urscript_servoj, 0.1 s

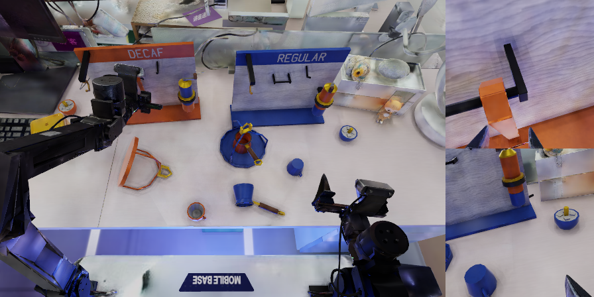R joints -1 2 1 -8 -1 11, 240 -305 125, 98 -1 -20, -5 -98 -20, 87. L joints -10 103 60 16 -3 4, 506 223 123, 86 -11 -49, -15 -99 -5, 29. Camera 0 -5 716, 48 -2 -88, 1 -100 2
servoj([-0.0094, 0.0397, 0.0128, -0.1393, -0.0087, 0.1980]) # right
rq_move(0) # right
servoj([-0.1673, 1.7949, 1.0504, 0.2787, -0.0545, 0.0690]) # left
rq_move(170) # left

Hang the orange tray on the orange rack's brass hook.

servoj([-0.1896, 1.7043, 0.9965, 0.2400, -0.0731, 0.0625]) # left
rq_move(166) # left
